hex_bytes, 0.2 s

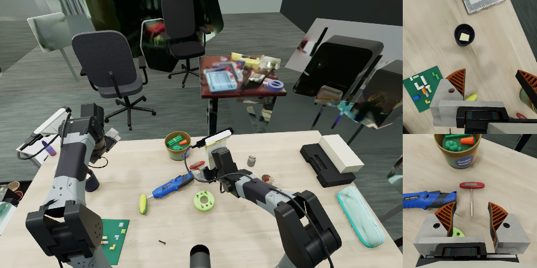R 15 717 502, -37 65 66, 87 0 49, 69. L -388 590 460, -35 88 31, 45 -13 88, 108. Camera 831, -1 71 70, 100 1 0

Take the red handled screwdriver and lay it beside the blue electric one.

7F28068038008008005C3800800800800800800003
